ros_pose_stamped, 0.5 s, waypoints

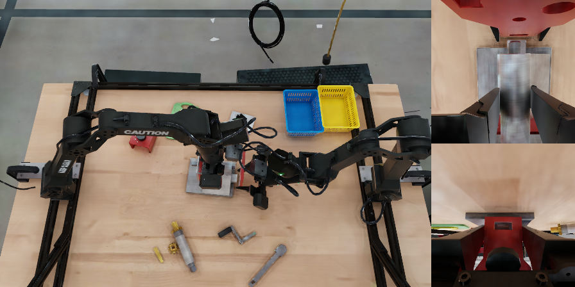R 33 -62 32, 8 81 -59, -99 10 0, 50. L 50 2 97, -2 -21 -98, -100 9 0, 25. Camera -297 2 1028, 41 1 -91, 1 -100 -1
right_pose: {position: {x: 0.0329, y: -0.0615, z: 0.0320}, orientation: {x: -0.596, y: 0.661, z: 0.306, w: 0.337}}
right_gripper: {position: 0.0499}
left_pose: {position: {x: 0.0504, y: 0.0025, z: 0.0973}, orientation: {x: 0.670, y: -0.734, z: 0.071, w: 0.081}}
left_gripper: {position: 0.0247}

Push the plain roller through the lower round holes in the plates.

right_pose: {position: {x: 0.0376, y: -0.0582, z: 0.0335}, orientation: {x: -0.597, y: 0.659, z: 0.307, w: 0.340}}
right_gripper: {position: 0.0080}
left_gripper: {position: 0.0000}
